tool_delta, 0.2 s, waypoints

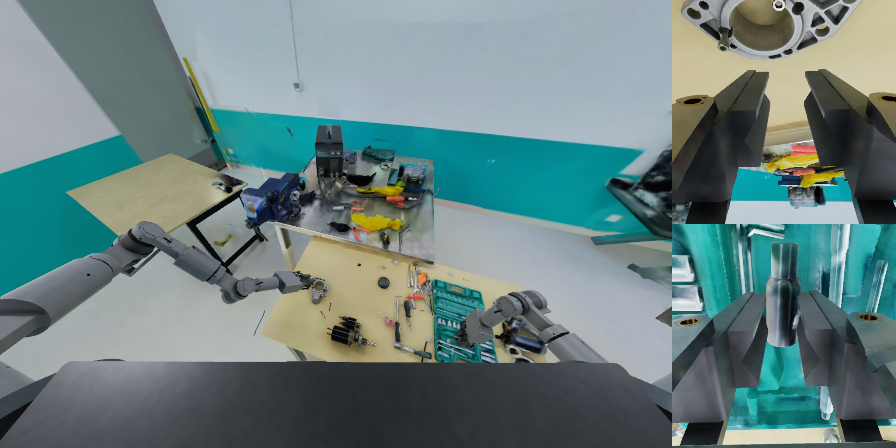R 527 925 225, 2 100 -1, -32 -1 -95, 16. L -134 836 459, 48 74 47, -70 0 71, 20. Base. Camera 959, -1 71 71, 100 1 0

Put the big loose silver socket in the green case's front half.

R500500502500500500485 L500500500500500500501
